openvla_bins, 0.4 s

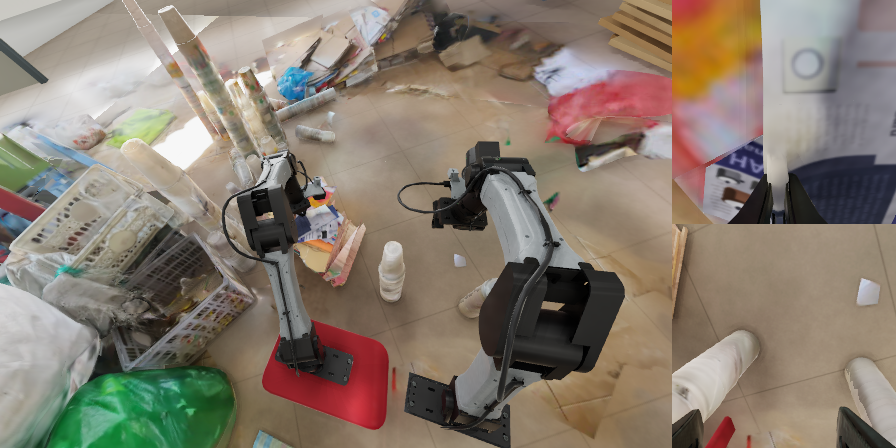R 288 1 644, 0 34 94, 100 6 -3, 65. L -121 -42 897, 15 52 84, 45 72 -52, 8. Camera 964, -16 -49 -86

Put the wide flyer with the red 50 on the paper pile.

156 139 161 122 133 131 166 128 129 128 128 128 128 0
